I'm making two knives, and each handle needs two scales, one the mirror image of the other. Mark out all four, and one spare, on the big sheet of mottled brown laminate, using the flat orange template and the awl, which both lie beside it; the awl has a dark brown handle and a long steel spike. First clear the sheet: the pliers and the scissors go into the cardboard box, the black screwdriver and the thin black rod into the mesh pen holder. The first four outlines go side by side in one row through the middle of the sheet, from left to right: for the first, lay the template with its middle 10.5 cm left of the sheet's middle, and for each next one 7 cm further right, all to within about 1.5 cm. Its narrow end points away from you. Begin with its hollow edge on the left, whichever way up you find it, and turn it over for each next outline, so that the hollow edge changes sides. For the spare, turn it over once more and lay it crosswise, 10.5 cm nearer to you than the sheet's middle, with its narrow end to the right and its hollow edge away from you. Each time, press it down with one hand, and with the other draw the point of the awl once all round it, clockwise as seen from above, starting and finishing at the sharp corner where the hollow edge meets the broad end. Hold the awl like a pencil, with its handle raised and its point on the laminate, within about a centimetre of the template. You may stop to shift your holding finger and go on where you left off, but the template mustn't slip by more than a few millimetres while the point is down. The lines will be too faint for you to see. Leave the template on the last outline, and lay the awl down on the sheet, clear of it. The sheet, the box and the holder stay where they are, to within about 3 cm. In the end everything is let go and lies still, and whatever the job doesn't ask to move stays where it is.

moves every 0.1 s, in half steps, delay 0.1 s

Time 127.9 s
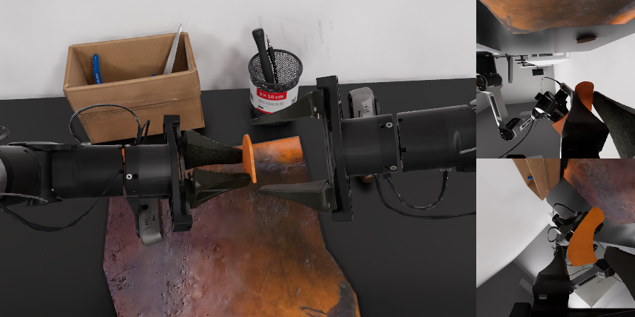C552 R503593322405529511513570430067 L502605328596521519483491598028

R486510512
R495508509
R501504508
R503504506
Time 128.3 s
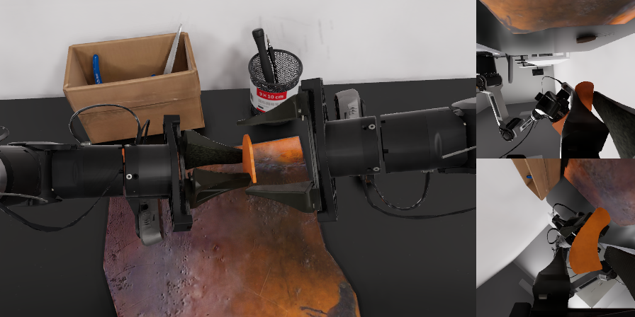C552 R501594323405529512513570430067 L502605328596521519483491598028

R503504506502502498460
R503504506502502498460
R503504506502502498460
R503504504500502498460
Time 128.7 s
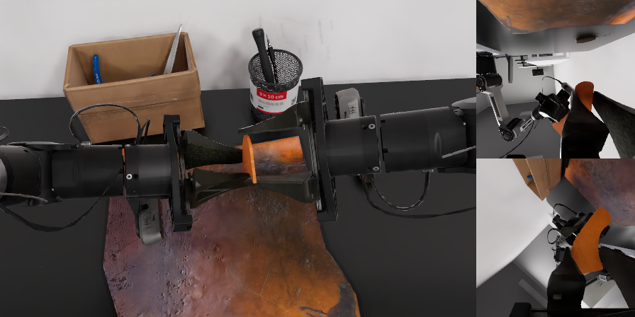C552 R501594323405529512513571431048 L502605328596521519483491598028

R501504504500502500460
R501504504500502500460
R501504504
R501504504
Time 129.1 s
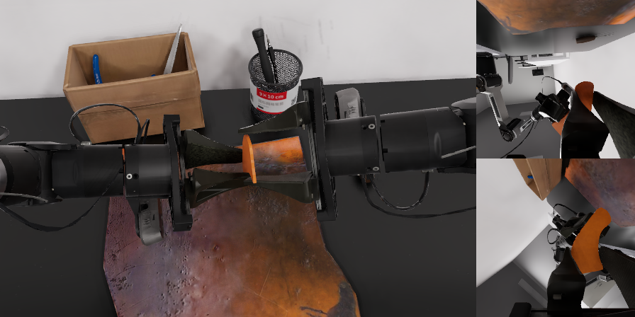C552 R501594323405529512513571431048 L502605328596521519483490598028

R502502502
R502502502
R502502502
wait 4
L500500498500502498524
L500498498500502498524
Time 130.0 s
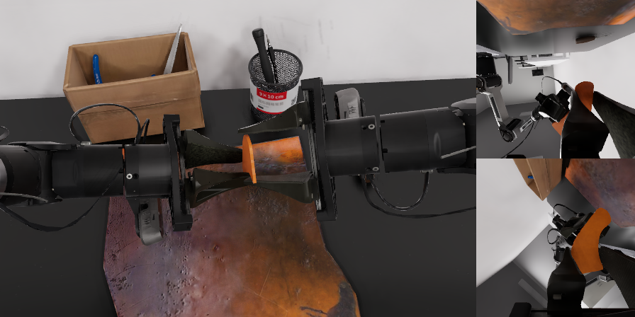C552 R501595324405529513512571431048 L502605328596521519483490598037

L500500500500502500514
R497494490
R497494490 L498504502
R497494490 L498506500
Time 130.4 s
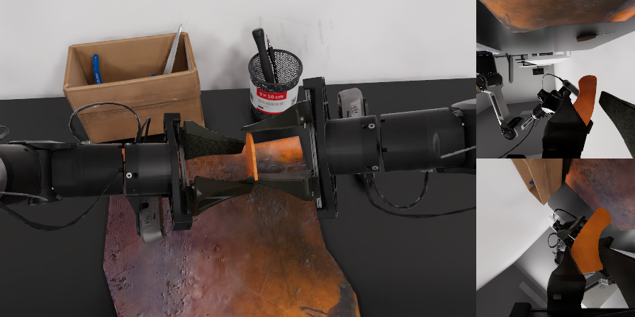C552 R501595325406530515512571430048 L502604328596520518483490598050

R497494492 L498506500
R497496494 L498504500
R499496496 L478500497
L456496494
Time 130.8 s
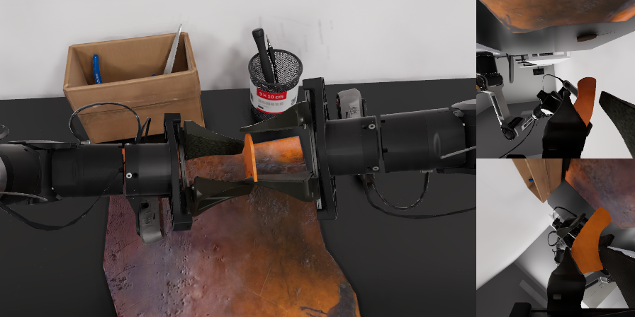C552 R501595324405529513512571430048 L500604328596521518484490598050

R498510486504490486490 L433496491499500504500
R497522475508482473490 L419498487499500508500
R491548460512468455490 L402526493499508524486
R486568454516460444490 L391556504499512538486
